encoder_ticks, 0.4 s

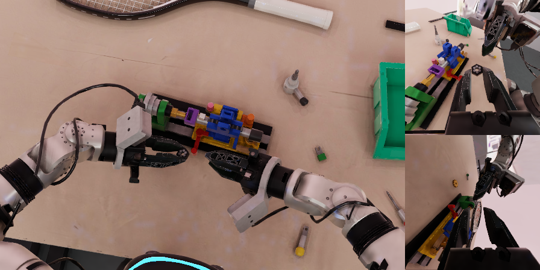R joints -67 -67 76 -4 -14 -34 -3, 267 3 140, 16 93 -31, 19 28 94, 24. L joints -45 73 -50 -6 -73 11 -45, 270 63 127, 19 -93 -31, -92 -28 28, 19. Camera 81 -19 936, 27 6 -96, 22 -98 0
1285,1288,2910,2001,1888,1666,2016,24,1537,2876,1480,1975,1214,2178,1537,19

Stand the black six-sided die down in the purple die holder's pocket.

1282,1327,2912,1999,1887,1705,2028,23,1536,2876,1481,1973,1214,2178,1538,0
